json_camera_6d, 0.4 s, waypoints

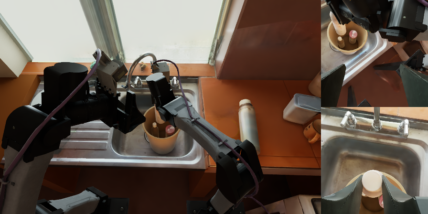R -5 -61 813, -11 -46 88, 99 -12 6, 28. L -80 13 536, 67 -18 72, 73 37 -57, 84. Camera 872, -2 -56 -83
{"right": {"position": [-0.005, -0.061, 0.813], "rotation": [-0.082, -0.878, -0.472, 0.991, -0.122, 0.055], "gripper": 0.028}, "left": {"position": [-0.080, 0.013, 0.536], "rotation": [0.166, -0.909, -0.382, 0.728, 0.374, -0.574], "gripper": 0.084}}

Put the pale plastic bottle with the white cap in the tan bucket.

{"right": {"position": [0.008, -0.001, 0.880], "rotation": [-0.080, -0.875, -0.477, 0.992, -0.117, 0.048], "gripper": 0.000}, "left": {"position": [-0.080, 0.012, 0.536], "rotation": [0.166, -0.908, -0.384, 0.727, 0.375, -0.574], "gripper": 0.084}}
